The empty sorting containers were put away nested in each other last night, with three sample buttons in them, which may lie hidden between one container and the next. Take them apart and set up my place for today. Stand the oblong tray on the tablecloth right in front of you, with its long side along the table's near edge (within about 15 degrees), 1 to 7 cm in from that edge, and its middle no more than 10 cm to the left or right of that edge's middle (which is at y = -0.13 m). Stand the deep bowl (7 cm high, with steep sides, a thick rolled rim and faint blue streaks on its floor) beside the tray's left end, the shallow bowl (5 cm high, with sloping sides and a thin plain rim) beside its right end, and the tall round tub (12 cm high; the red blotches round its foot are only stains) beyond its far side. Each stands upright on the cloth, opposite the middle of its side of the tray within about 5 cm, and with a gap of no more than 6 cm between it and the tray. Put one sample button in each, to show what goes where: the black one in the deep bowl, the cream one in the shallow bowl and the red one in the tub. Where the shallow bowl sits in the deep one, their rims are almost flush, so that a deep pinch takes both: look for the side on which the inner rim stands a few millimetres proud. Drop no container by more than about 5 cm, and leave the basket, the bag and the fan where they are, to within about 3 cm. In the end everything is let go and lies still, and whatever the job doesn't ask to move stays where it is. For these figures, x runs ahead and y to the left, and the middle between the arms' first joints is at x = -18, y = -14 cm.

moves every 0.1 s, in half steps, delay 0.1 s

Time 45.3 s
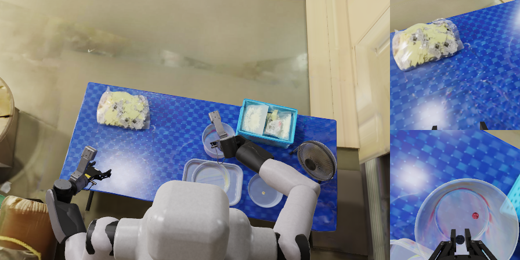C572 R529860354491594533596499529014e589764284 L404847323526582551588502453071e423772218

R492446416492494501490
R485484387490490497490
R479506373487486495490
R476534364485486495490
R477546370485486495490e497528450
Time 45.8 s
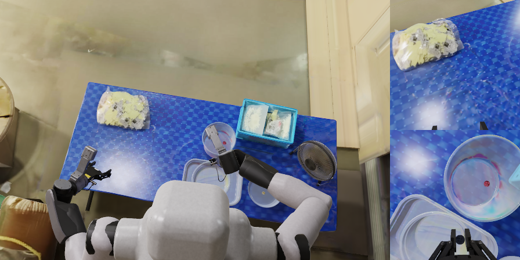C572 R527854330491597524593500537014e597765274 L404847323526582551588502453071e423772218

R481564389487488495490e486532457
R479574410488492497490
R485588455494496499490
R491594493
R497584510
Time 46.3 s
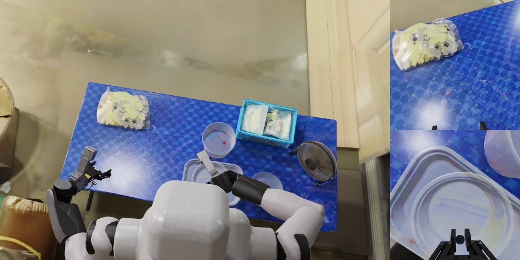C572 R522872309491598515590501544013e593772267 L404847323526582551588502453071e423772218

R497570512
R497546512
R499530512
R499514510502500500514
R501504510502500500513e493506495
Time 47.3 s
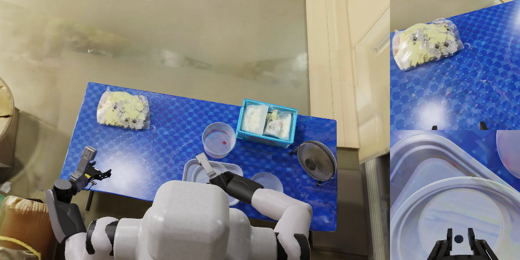C572 R521886311492599515590501544025e585775268 L404847323526582551588502453071e424772218

R500498504
R500498504
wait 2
R502478500 L522504500498502500494
R504456496 L544506500498504498494
R505430487 L580510498498506496489
R508412481 L598514498496508496492
R524408481 L624518498494512497489
R538414482 L637518498494512497493
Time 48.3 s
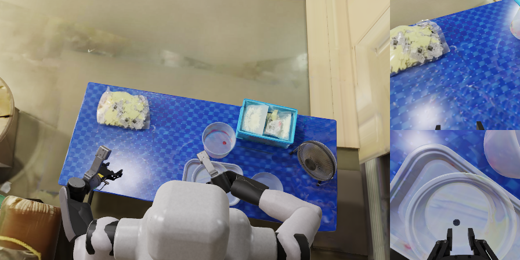C572 R523870309492598516590500544025e594771265 L420850322529583547586499449058e428773217

R585440485500500500505e578458456 L645516500493512495490
R619460488500500500505e589440449 L643516500493512495493
R647476485500502498508 L643516502495512494489
R645478487502500500505 L645516502495512494492
R648480489502500498507 L645516502493512495489e522514520
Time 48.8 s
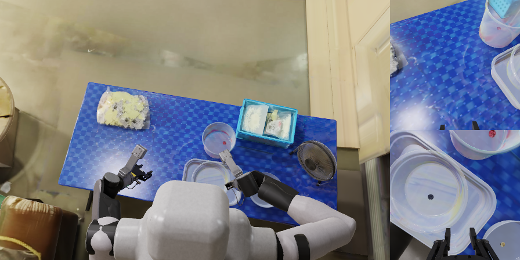C572 R547857307490598517590502544032e613758256 L454855322535585539580494441043e437776218

R650478489500500498505 L643514502493512493493e517516528
R648476491502500498507 L642516498493514495489
R650476493502500498505e540408456 L640518498494512497492
R634480489500500498507 L637520500493512495489
R621486488500502496505 L627522503495512494493e523518548
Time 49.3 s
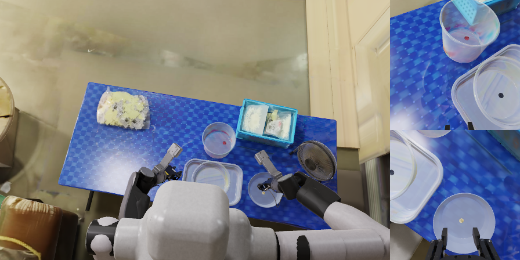C572 R581851306489598518589502546042e627735247 L488860321542586530574487434028e445780224

R587492489500502498508 L583526508498506496500e504514544
R565494491500502498505 L543532508
R531498493 L513522505
R514502495 L508506501
R501504494
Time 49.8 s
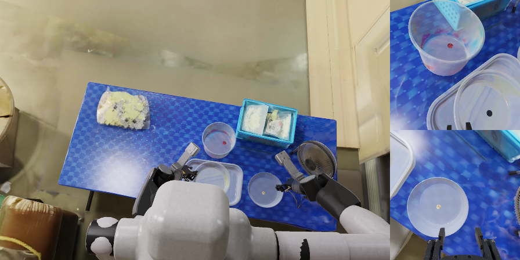C572 R597849305490598519589500545050e630725243 L503865322544586527571484431023e448782232

R501504494
R501502494
R501502494
R502502496
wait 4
L509514505
L515528513
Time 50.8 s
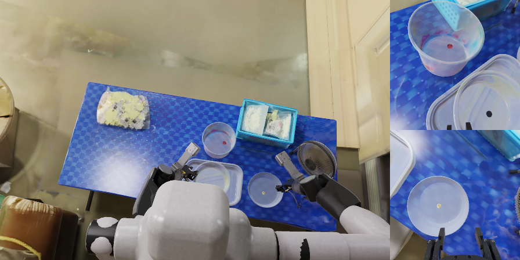C572 R597849304490598519589501545050e630725243 L503866323545585527571484431023e449783232

L519534512
L517532512e491508535
L515530509498500500493e483506534
L507530507500502504493
L505516506500502502480
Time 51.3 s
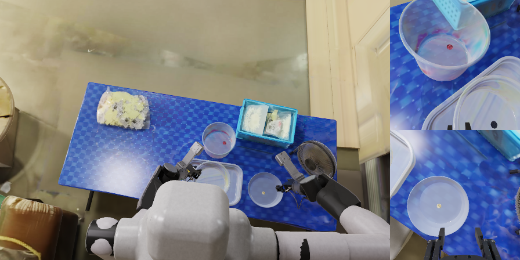C572 R597849304490598519589501545050e630725243 L508873326545585527571484432019e449784239

L504506502500502500483
L500502502500500500493e483502510
Le485500508
L494502499
L494502499
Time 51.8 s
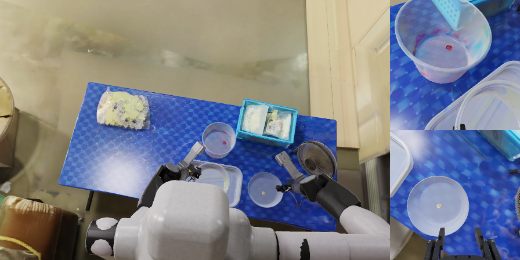C572 R597849304490598519589501545050e630725243 L509875326545585527571484431004e448784241

L496502498
hold
hold
hold
hold
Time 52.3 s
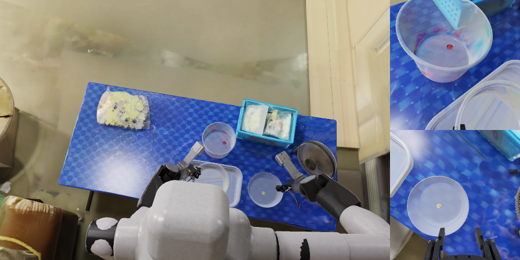C572 R597849304490598519589501545050e630725243 L508875326545585527571484431004e448784241

hold
L500478500
L500456500
L504430504
L506420503e471496489
L500416504e465496493
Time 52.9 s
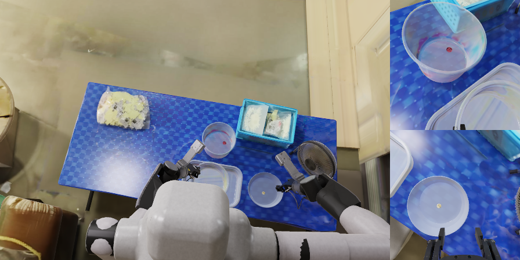C572 R597849304490598519589501545050e630725243 L508866326544586526572484432004e445784239

L493416507
L453438515502506498497
L418460522502510498497
L375488533502510502497
L365498536504510500497
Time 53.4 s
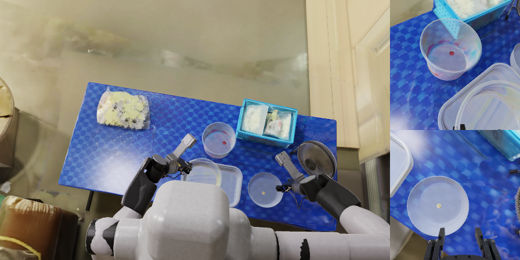C572 R597849304490598519589501545050e630725243 L496852327546586523568483428003e431781240

L355506537504510502497
L353508535502510502497
L361526534500510502497
L367544533500508502497
L402568524500506502497e491496535
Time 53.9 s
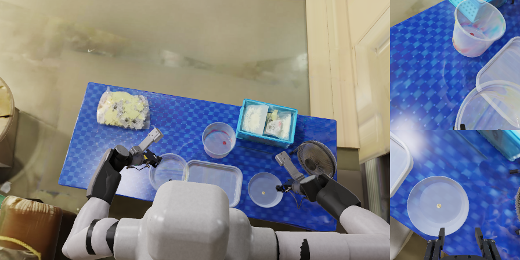C572 R597849304490598519589501545050e630725243 L463856334549585519560484421003e413775246

L430584519
L475572509
L494554505
L509536505
L506526503
